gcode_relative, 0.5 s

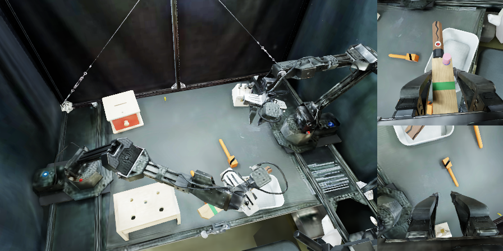R -27 -215 206, -19 24 -95, 35 92 16, 23. L -235 -109 129, 35 -58 -74, -93 -32 -19, 42. Camera -510 150 905, 60 -13 -79, -22 -97 -1

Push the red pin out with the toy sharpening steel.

T1 G91 G1 X45.7 Y-19.7 Z2.2 A-1.6 B-8.0 C-9.4 S23.7
T2 G91 G1 X-4.5 Y1.7 Z0.6 A0.5 B0.7 C0.2 S24.8
